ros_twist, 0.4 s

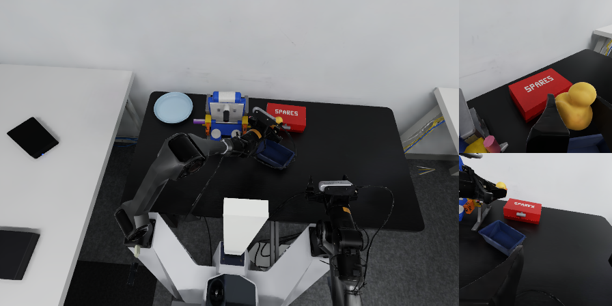R 170 -301 229, 94 -3 -34, 1 -99 14, 100. L 418 -149 180, 72 -61 -33, -64 -77 1, 44. Camera -150 14 988, 46 1 -89, 5 -100 2

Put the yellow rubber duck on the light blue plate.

right_twist: {linear: {x: 0.000, y: 0.000, z: 0.000}, angular: {x: 0.00, y: 0.00, z: 0.00}}
right_gripper: {position: 0.100}
left_twist: {linear: {x: -0.101, y: 0.098, z: 0.027}, angular: {x: 0.01, y: 0.02, z: -0.07}}
left_gripper: {position: 0.022}
